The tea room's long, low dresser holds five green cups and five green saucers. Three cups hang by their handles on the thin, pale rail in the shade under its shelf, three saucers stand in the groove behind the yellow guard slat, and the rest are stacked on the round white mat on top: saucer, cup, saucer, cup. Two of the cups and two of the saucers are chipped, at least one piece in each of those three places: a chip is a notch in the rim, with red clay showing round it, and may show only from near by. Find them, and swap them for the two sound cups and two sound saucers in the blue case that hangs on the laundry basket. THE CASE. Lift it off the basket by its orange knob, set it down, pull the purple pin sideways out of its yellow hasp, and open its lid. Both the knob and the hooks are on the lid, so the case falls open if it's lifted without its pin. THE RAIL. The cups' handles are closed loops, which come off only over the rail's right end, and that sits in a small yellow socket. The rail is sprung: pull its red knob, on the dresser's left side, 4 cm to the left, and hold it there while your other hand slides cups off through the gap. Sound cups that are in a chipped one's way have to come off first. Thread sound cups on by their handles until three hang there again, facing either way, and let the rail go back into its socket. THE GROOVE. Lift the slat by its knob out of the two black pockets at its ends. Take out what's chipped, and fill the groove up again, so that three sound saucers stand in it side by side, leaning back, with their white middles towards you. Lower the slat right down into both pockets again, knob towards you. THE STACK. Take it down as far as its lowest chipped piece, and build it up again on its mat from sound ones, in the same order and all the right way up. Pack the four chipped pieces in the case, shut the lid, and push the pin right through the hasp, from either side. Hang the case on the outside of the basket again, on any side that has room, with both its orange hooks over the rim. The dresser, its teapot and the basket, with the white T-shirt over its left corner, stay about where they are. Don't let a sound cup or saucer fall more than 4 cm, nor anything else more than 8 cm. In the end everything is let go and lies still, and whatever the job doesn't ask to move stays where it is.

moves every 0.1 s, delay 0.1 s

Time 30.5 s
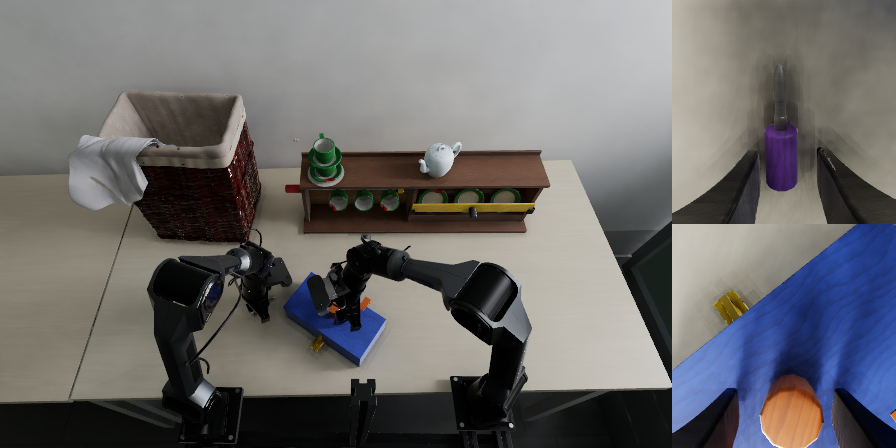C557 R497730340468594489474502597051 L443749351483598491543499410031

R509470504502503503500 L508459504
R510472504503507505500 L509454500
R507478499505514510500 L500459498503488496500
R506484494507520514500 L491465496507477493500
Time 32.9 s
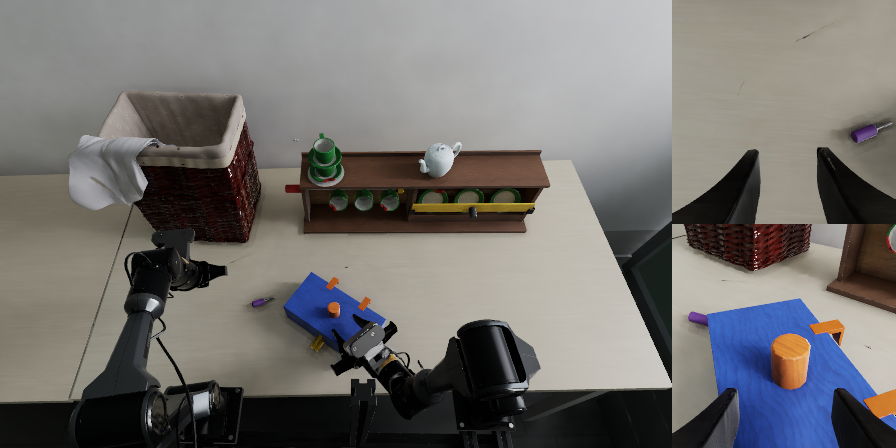C557 R502725330447535577582501557051 L420705351496593537599500511031

R501498503
R500498503
R500499503
R500500502
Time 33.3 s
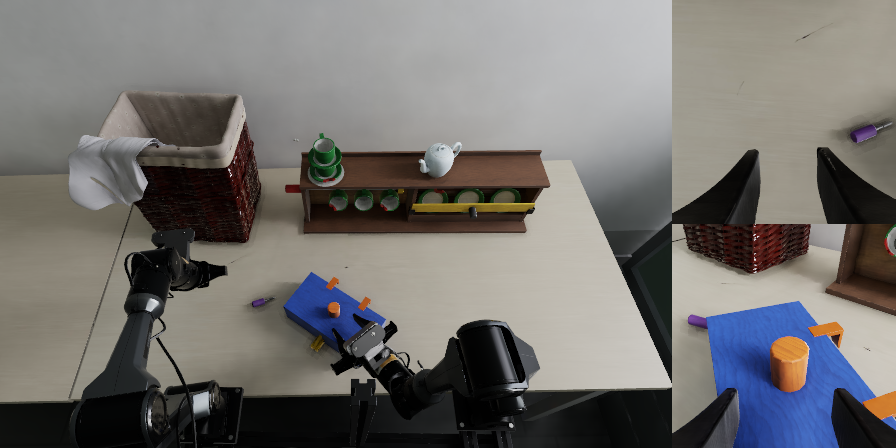C557 R502724330447534577583501556051 L420705351496593537599500511031

hold
hold
hold
hold
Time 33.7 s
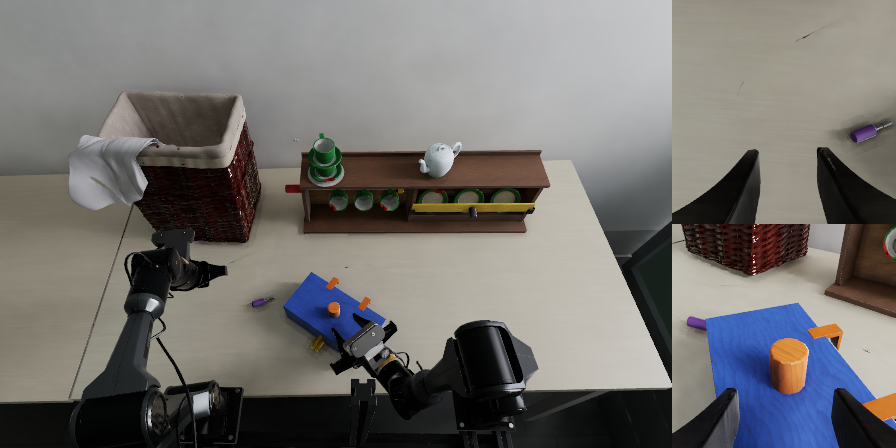C557 R501724331447533578583501556051 L420705351496593537599500511031

R497501509500502500500
R493503517
R490505521500502500500
R487506519
R486507516
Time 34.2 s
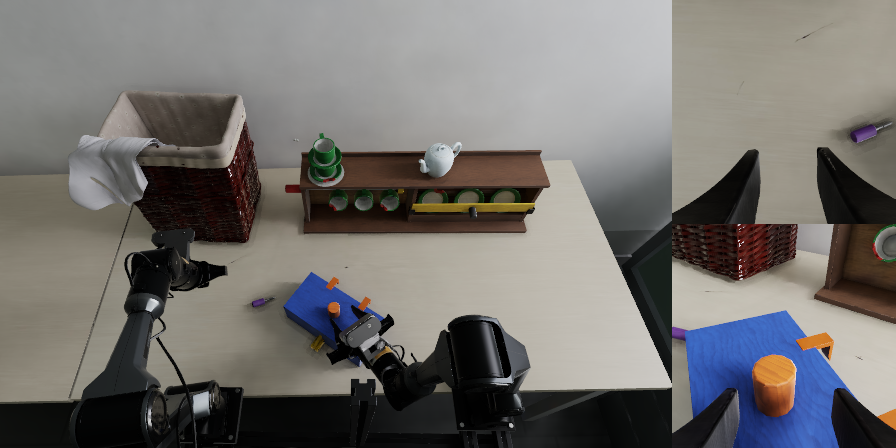C557 R500725337451533581585501552051 L420705351496593537599500511031

R486508514
R488508510
R490507508
R493506504
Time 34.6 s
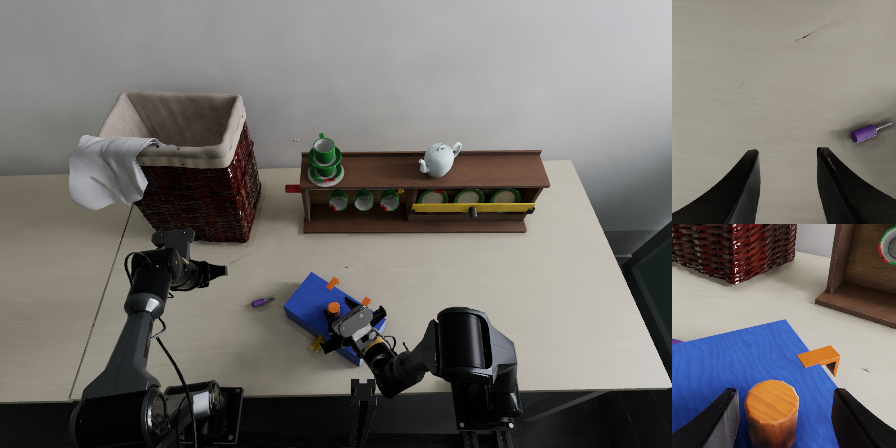C557 R497727342451532581586501552051 L420705351496593537599500511031

R495504500
R496503498499498500492
R497503497499498500492
R497502497499498500485
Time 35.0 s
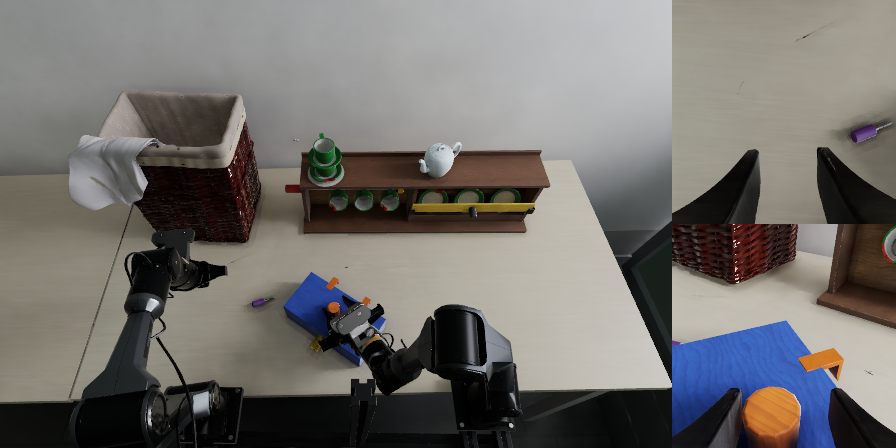C557 R496727343451532581585501552046 L420705351496593537599500511031

R497501497500498500485
R498501498500499499485
R500502499499500499485
R501502500499500499485
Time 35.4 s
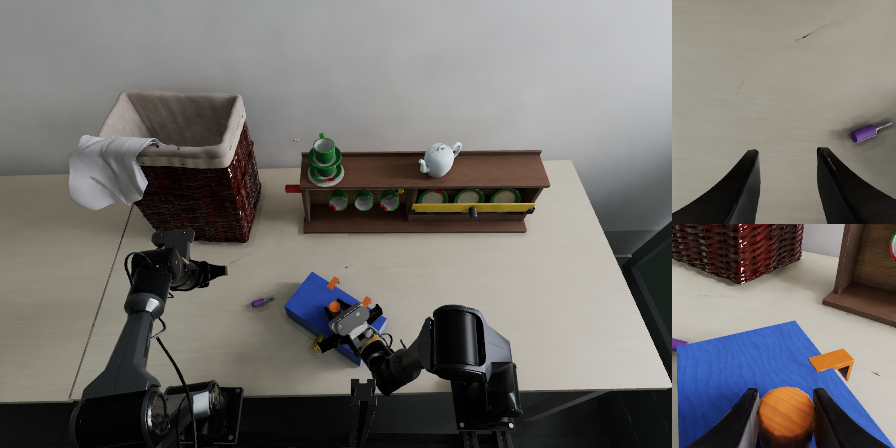C557 R495727343449532580584502553029 L420705351496593537599500511031

R501502499499500500492
R501502500499500500492
R501502500499500499492
hold
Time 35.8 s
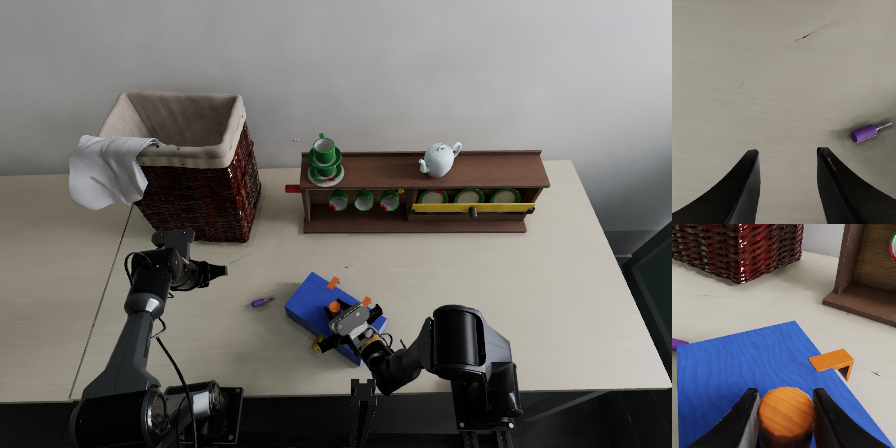C557 R495727343449532580584502553029 L420705351496593537599500511031

hold
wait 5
R504498503493500505490
R507494508486500510490
R511491513478499517490
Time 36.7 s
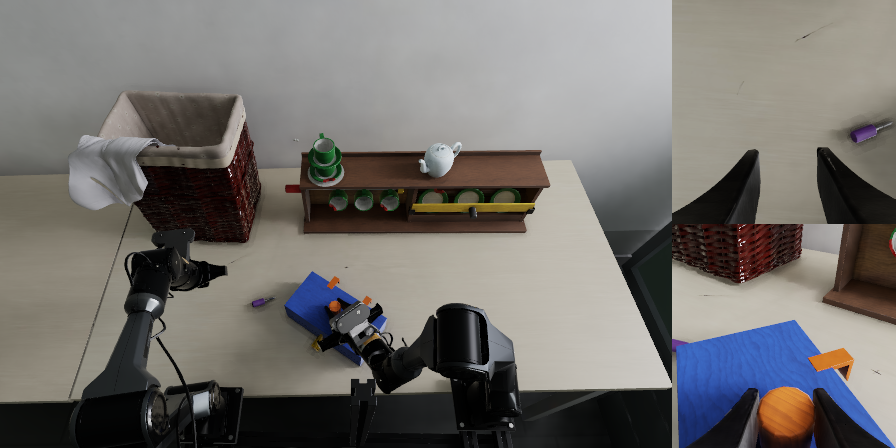C557 R495727344448534578584506553029 L420705351496593537599500511031

R514490517472499521490
R516492519469499523490
R517494520468499524490
R517497519468498524490
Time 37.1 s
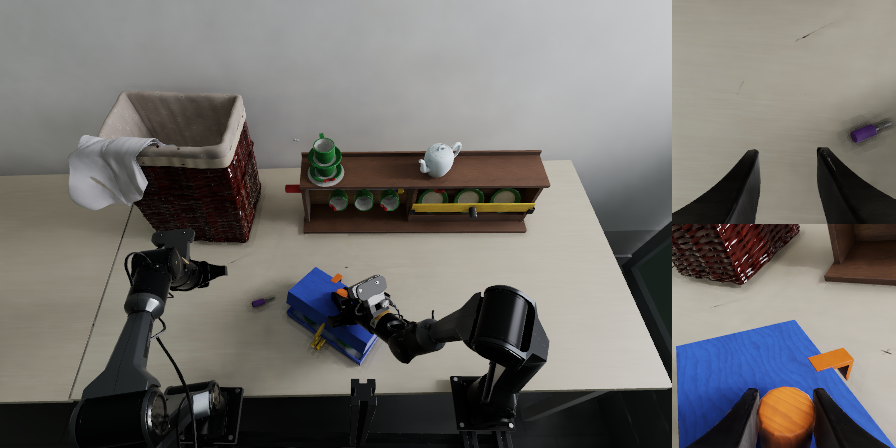C557 R499723350439545566579540546028 L420705351496593537599500511031

R517500519468498524490
R517503518468498524490
R515506516468497524490
R511509515468496525490
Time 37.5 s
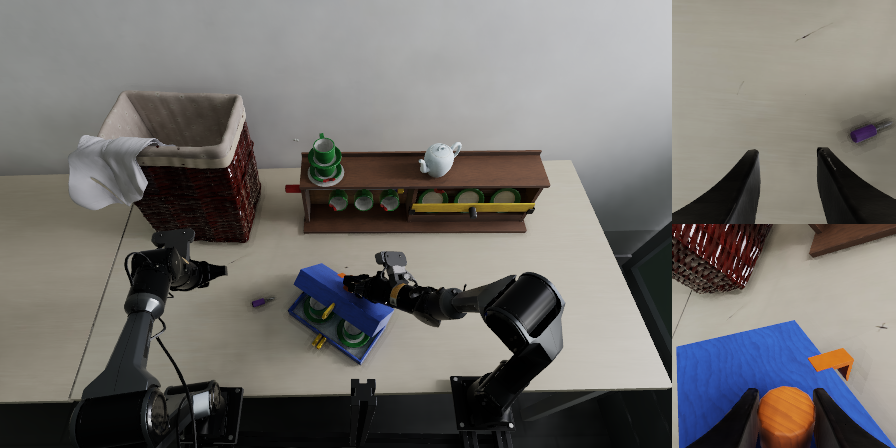C557 R506723358428548549564573523029 L420705351496593537599500511031

R510511515468496525490
R508511512471496523490
R505511509474496521490
R502508504481496516490
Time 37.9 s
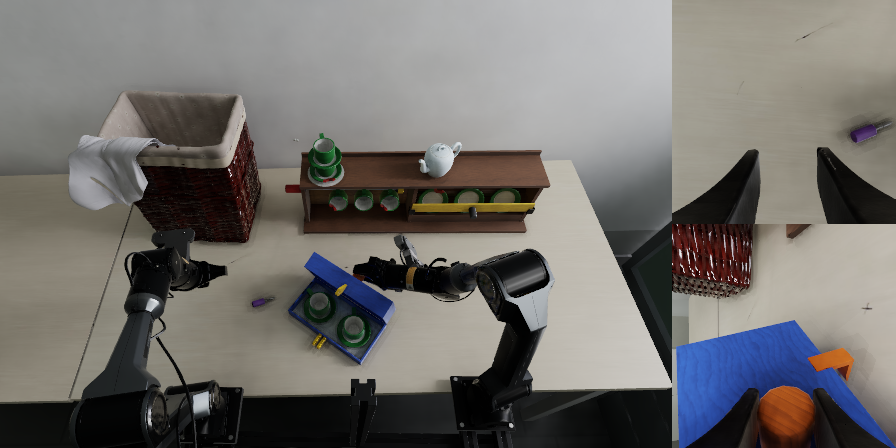C557 R510726364416542533543590494029 L420705351496593537599500511031

R500506501486497513490
R497502499492497508490
R496499497496497505490
R495498496499497503490
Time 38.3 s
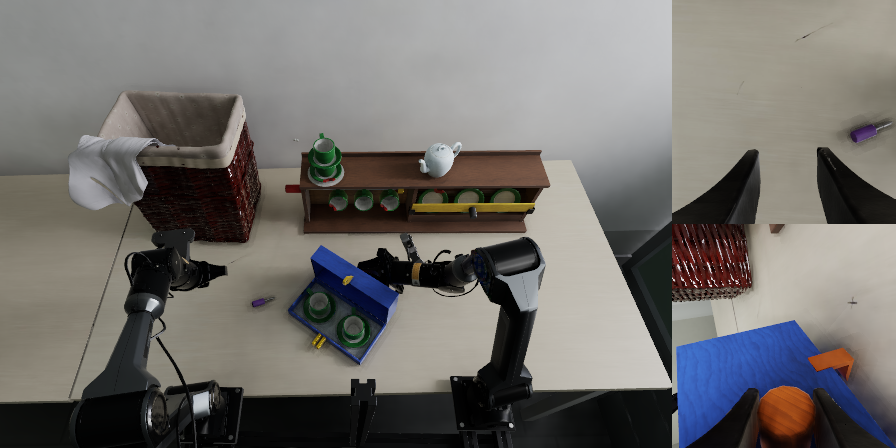C557 R512729366411538528533592480029 L420705351496593537599500511031

R495497495499497503490
R495497495499497503490
R494497495499497503490
R495497495500497503490
R496497496
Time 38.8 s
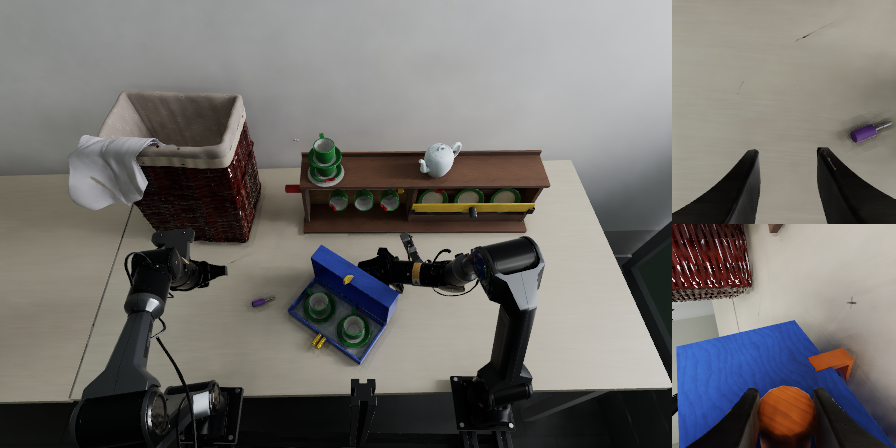C557 R512729366411537527532592479029 L420705351496593537599500511031

R496497497
R497496498
R498496499
R498496499
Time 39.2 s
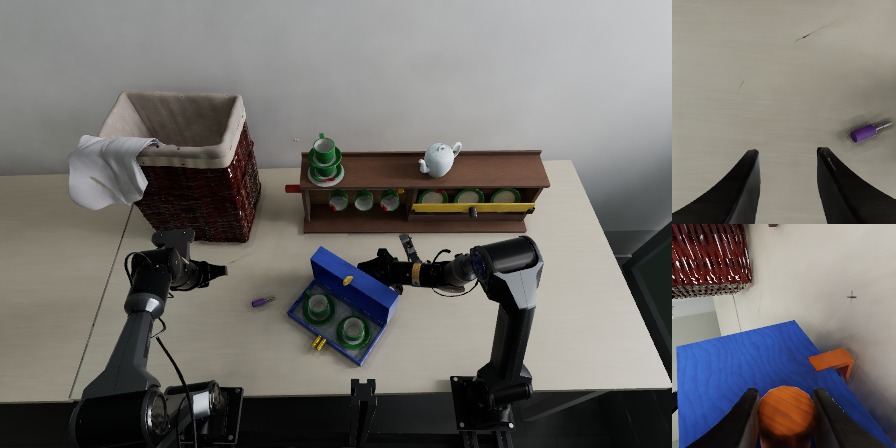C557 R512729366410537525532592479029 L420705351496593537599500511031

R498497500
R499497500
R499497501
R500497501
R500497501
R500498501
R500498501
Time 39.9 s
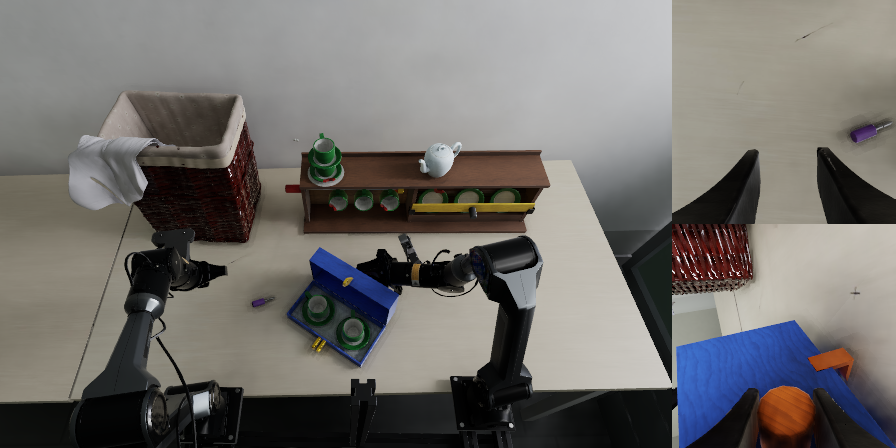C557 R511729365410536525531593479028 L420705351496593537599500511031

R500498501
hold
hold
R500499501500501500524 L510495509502503499506
R500499501500501500524 L520490518504506498506
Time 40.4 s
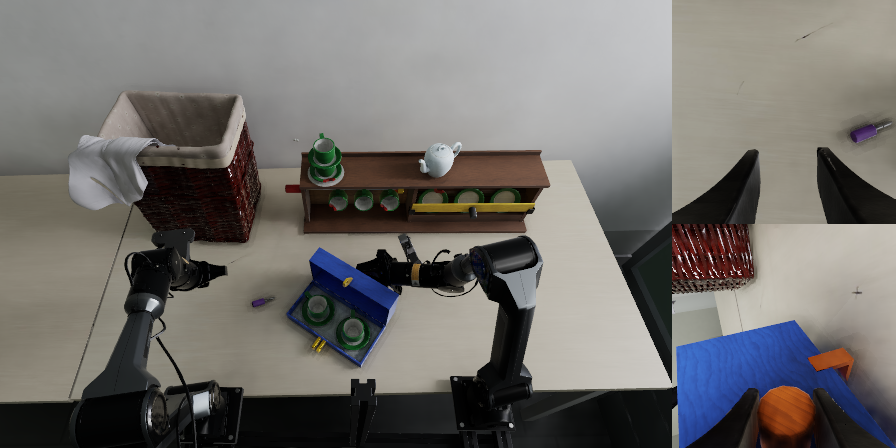C557 R511729365410535524531593480032 L420705351496593537599500511033

R508498499499501499515 L535481533509511496514
R517498498 L547474544512514495512
R522498495498501498500 L555470550514516495517
R525497494498501498500 L558469552514516495512
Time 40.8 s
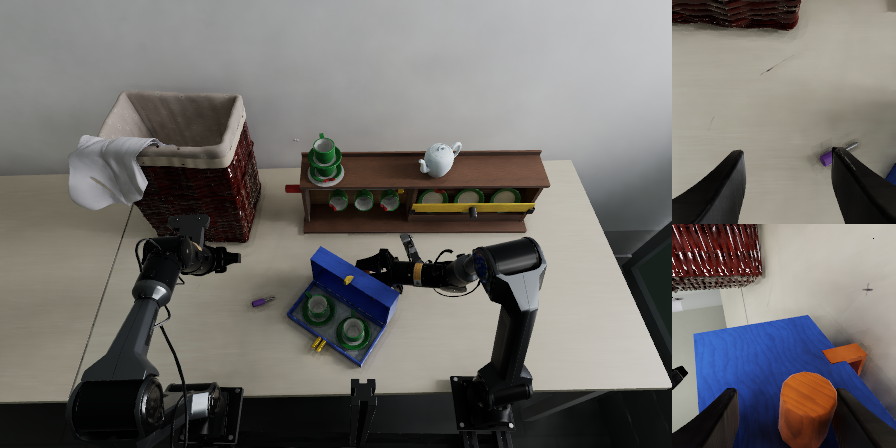C557 R512726365409534524530594481051 L431700361504590544600496499051

R521499494 L559468552515516495516
R516500495498501498500 L559468551515516495511
R510503496498501498500 L560468550515516496517
R506505497497501497500 L560468549516516497512
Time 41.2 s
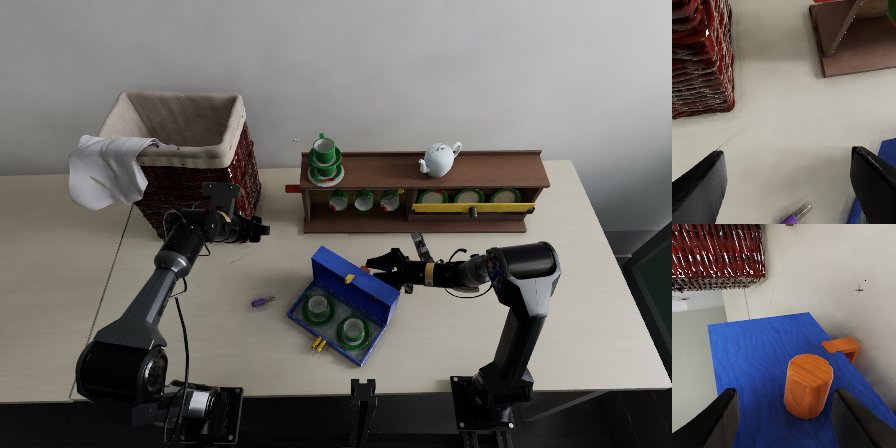C557 R518724364409533525529594482051 L449692379517582555598493481073

R504506498497501497500 L559468549516515497523
R504506498497501497500 L559468549517515497519
R504507498497501497500 L556469549517515497509
R504508498497501497500 L554471548517515497500
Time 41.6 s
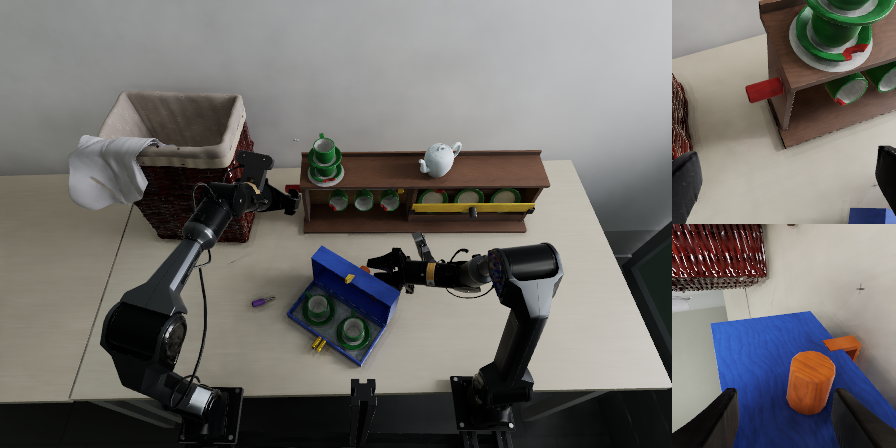C557 R518723363409533525529594482051 L467684396529571564593494464099

R504507499498501497500 L546475542515513497500
R503505500 L539480535513511498500
R502503500 L529485525510508499500
L522487518508506499500
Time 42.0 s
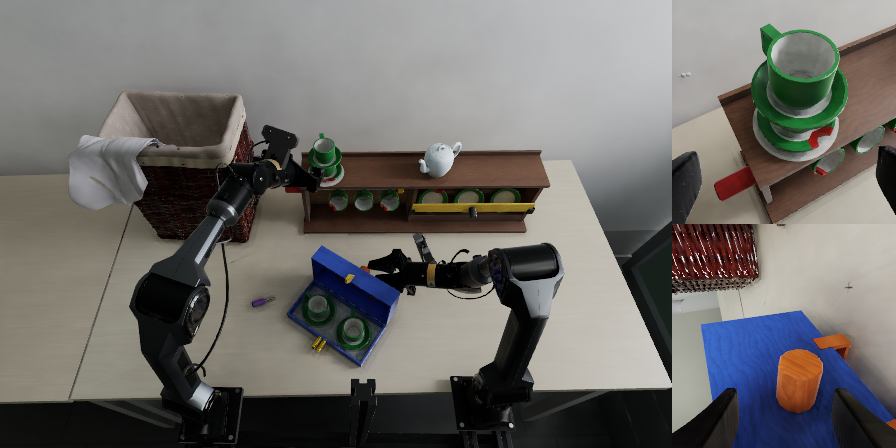C557 R519725363410535525531593480051 L480679411539561569588498452099

L514489509506504499500
L509490504504503499500
L507490500503502499500
L506491500503502499500
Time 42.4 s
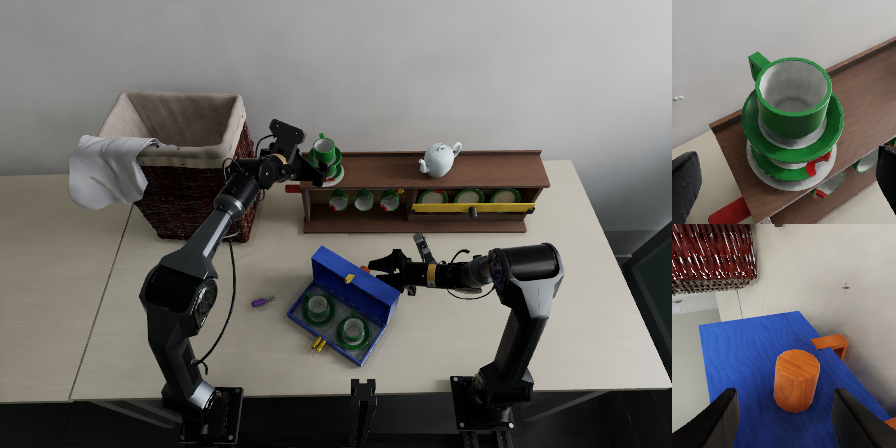C557 R519725363410536525531593480051 L483679414542559570586500449099

L505491499
L505491499
L504492499
L503494499
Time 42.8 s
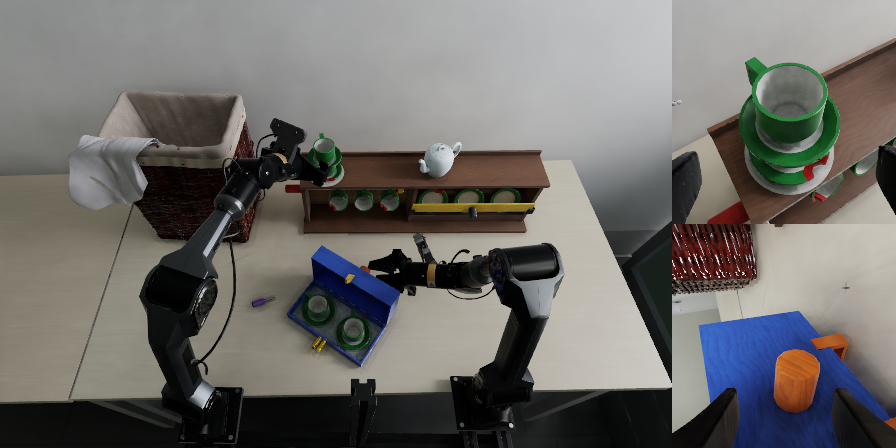C557 R519725363410536525531593480051 L484678414543557570585500448099

L502495499
L501497499
L500497499
L499498500
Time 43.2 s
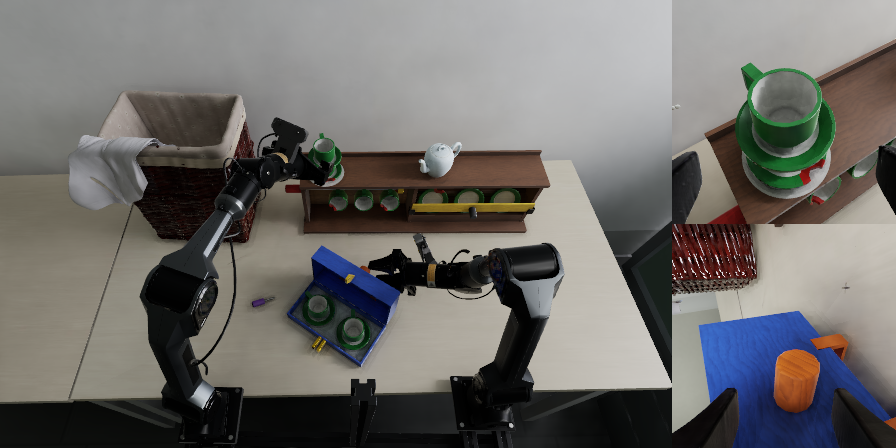C557 R519725363410536525531593480051 L485677414543557570585500448099

hold
hold
hold
L503506506
L507512513
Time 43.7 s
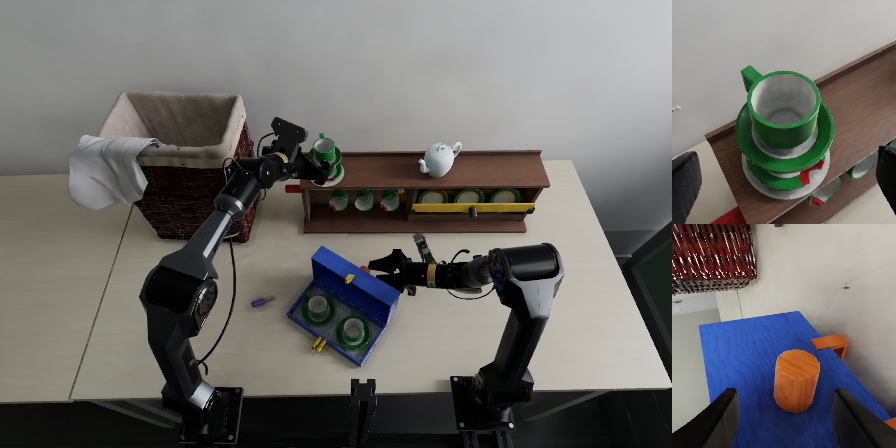C557 R519725363410536525531593480051 L485676414543556570585500447099

L510518518
L512525520
L512524518
L511521517
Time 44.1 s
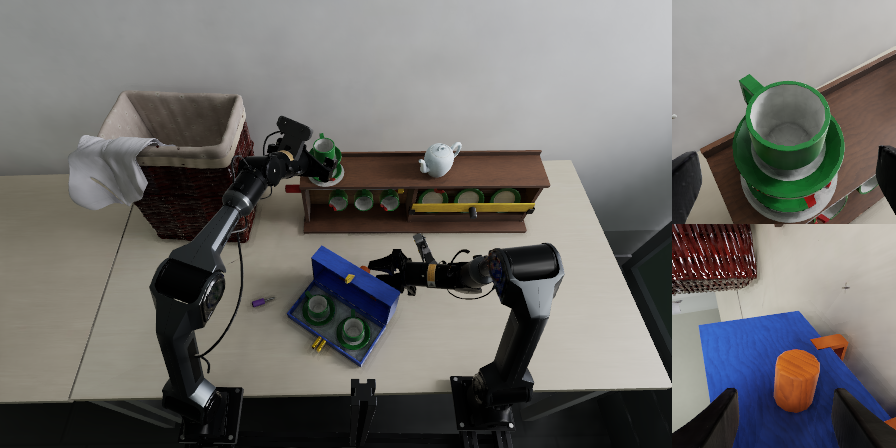C557 R519725363410536525531593480051 L488680420543556571585500448099

L510517516
L510516515
L509515513
L508515512
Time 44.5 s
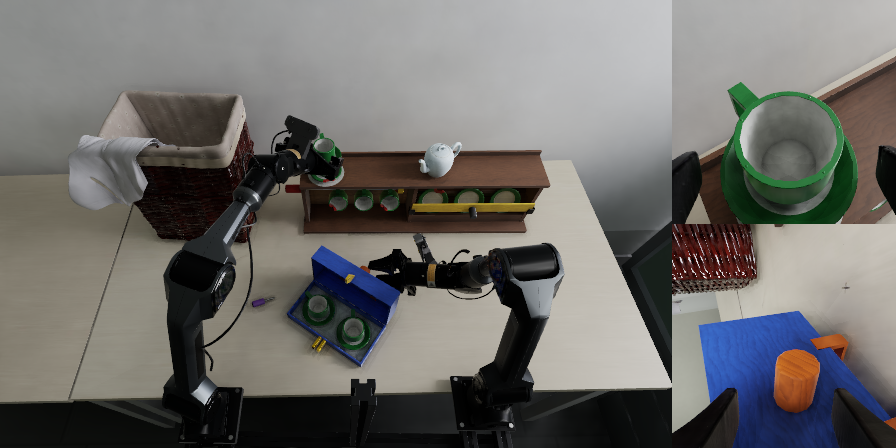C557 R519725363410536525531593480051 L491684425544556571585500447099

L505512508
L502509504
L500507502
L500507501
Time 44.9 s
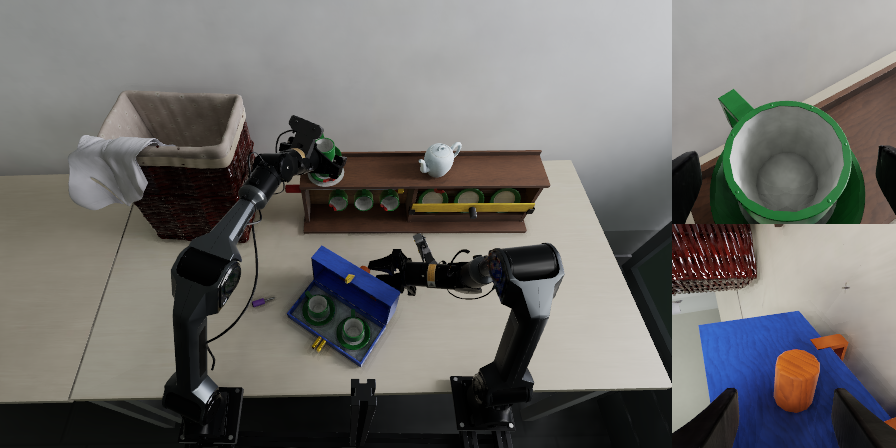C557 R519725363410536525531593480051 L492686427544555571585500447099

L500507501499499502492
L500507501499499502492
L500506501499499501485
L500504500499500501485
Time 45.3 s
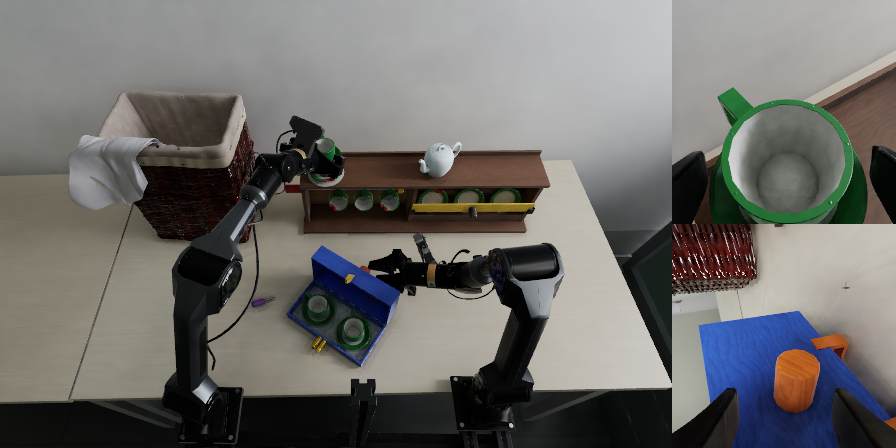C557 R519725363410536525531593480051 L492687427543556571585501448086

L500502500500500500485
L500502500500500500485
L500502500500500500492
L500502500500500500492
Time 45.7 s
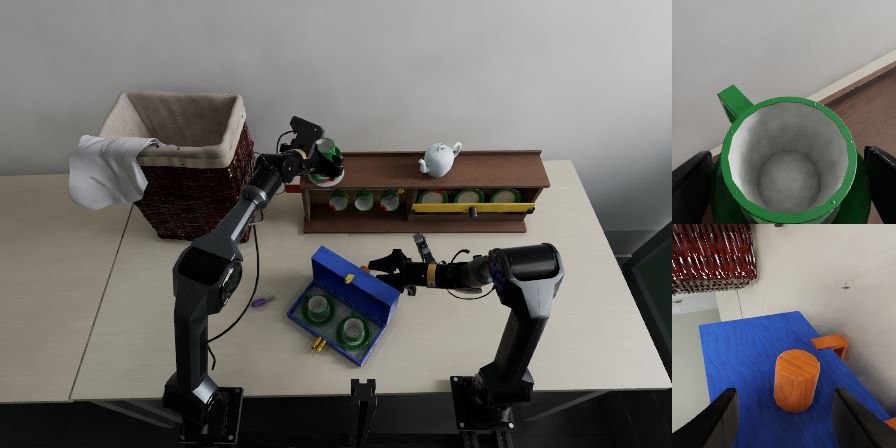C557 R519725363410536525531593480051 L492687427543556571585501448083

L500501500500500500492
hold
hold
hold
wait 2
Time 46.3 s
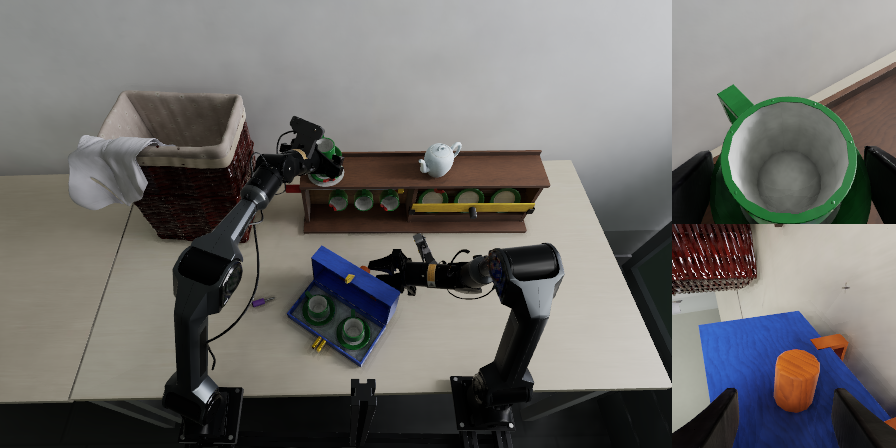C557 R519725363410536525531593480051 L492687427543556571585501448083

L498491499
L496480499
L488475488500498500490
L480471479501497500490
L470478466501495500490
L463484460502494499490
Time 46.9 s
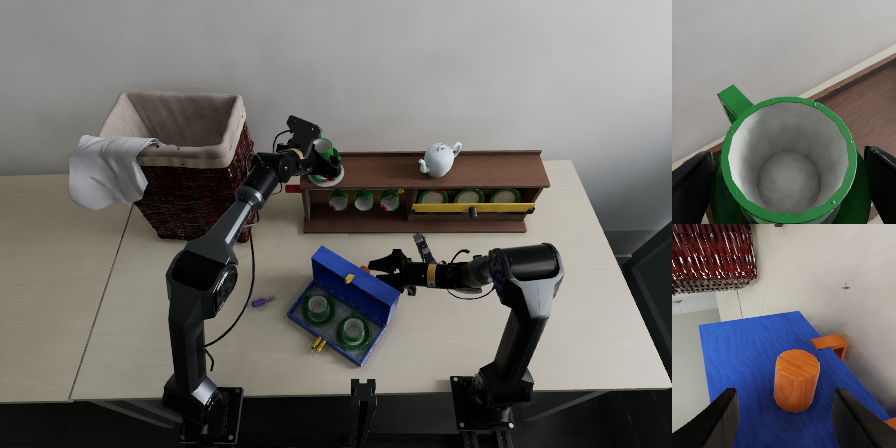C557 R519725363410536525531593480051 L490684422542558570586500449083

L458500460502492499490
L457511462503492499490
L459523466503491499490
L461529469503491499490
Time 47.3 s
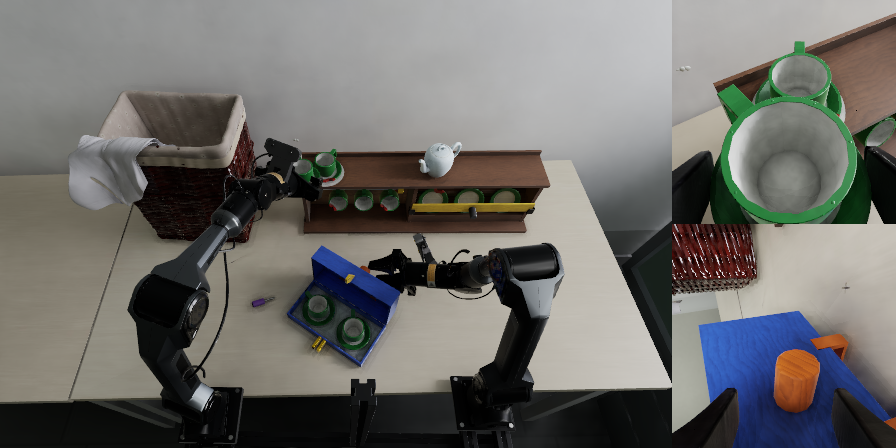C557 R519725363410536525531593480051 L478687407536559572589500455083

L463533474503489498490
L463535478503488498490
L465538481504486498490
L466539482504484498490
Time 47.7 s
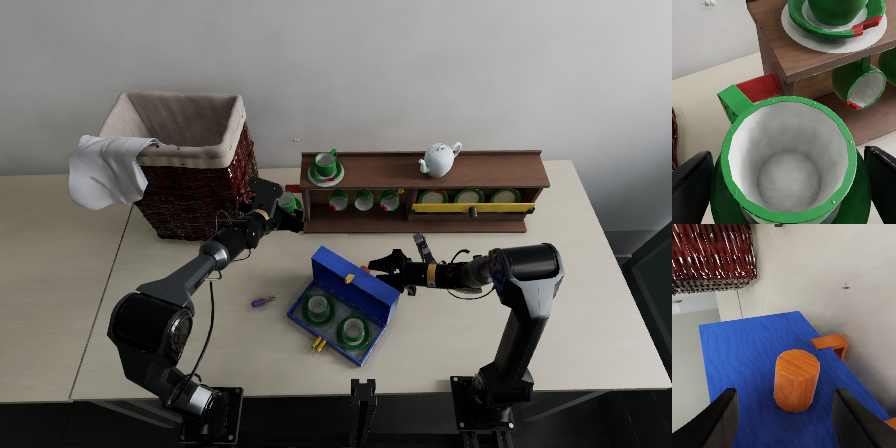C557 R519725363410536525531593480051 L466703396528560575593501464083

L467540484504480498490
L467542485504478499490
L473547485503475499490
L477552484502474499490
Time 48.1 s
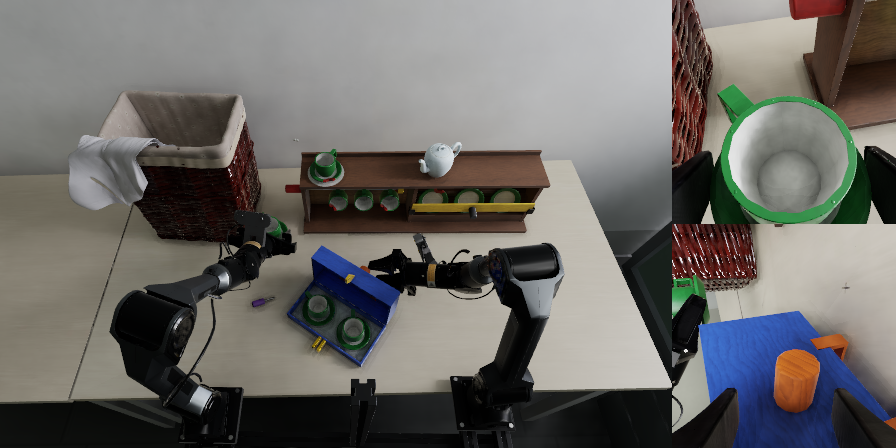C557 R519725363410536525531593480051 L456719388512558580599501485083

L486551485501473499490
L491549485502472498490
L496539489502478498490
L497530493503484498490
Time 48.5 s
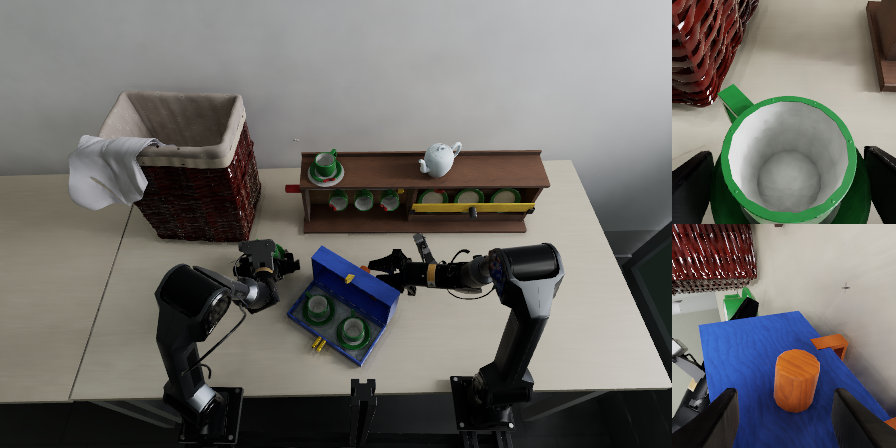C557 R519725363410536525531593480051 L452738382488559580599502513083

L499520499503491499490
L502514503503495498490
L502510505503498498490
L502508505502499498490
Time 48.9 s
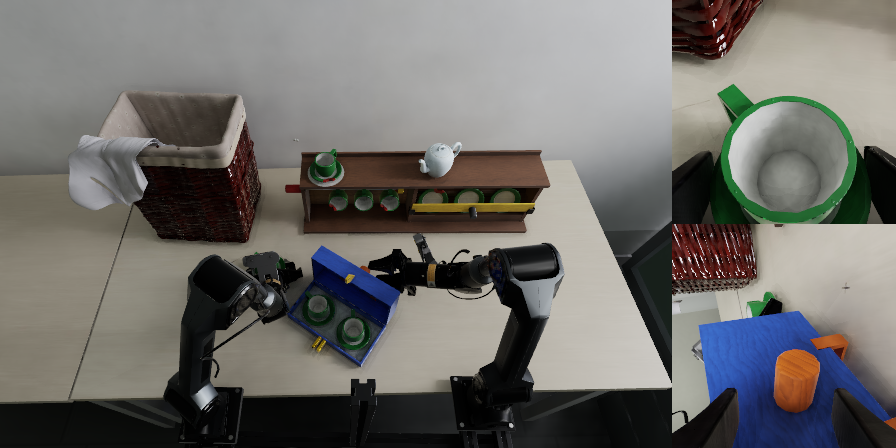C557 R519725363410536525531593480051 L451746380480558579597502523083

L503503505
L503501504
L503501503
L503501503
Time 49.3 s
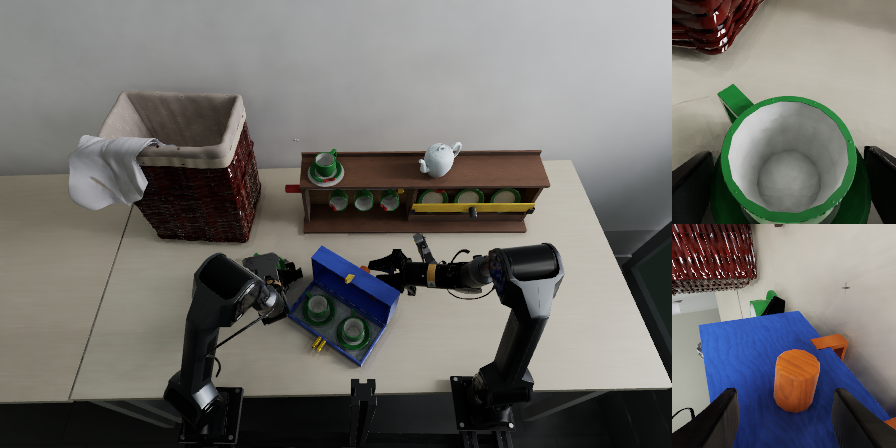C557 R519725363410536525531593480051 L450747380479557579597501524083

L503501503
L503501503
L502501502
L502501501
